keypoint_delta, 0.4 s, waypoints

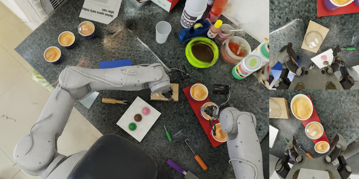R 367 1038 190, 1 93 38, 100 0 -3, 119. L 157 1081 300, 29 95 11, 36 -1 -93, 120. Camera 1174, 0 97 26, 100 0 0

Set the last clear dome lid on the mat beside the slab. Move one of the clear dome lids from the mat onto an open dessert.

R500500500495500500504500500 L498521502502500498498499506
